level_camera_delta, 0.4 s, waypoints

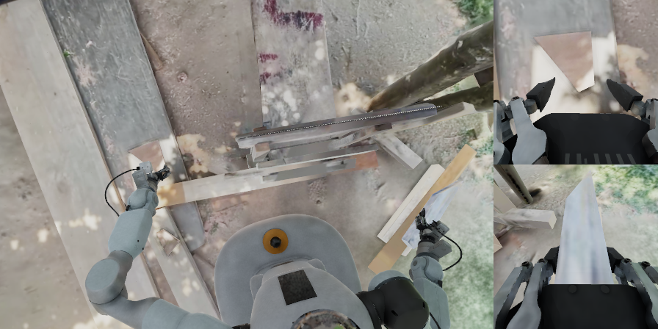R 760 1413 -126, 42 67 62, 82 1 -57, 61. L -399 1466 69, -10 89 45, 97 0 23, 91. Camera 1524, 0 100 6, 100 0 0

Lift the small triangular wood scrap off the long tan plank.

R513530502500505500459 L500500500500500500501
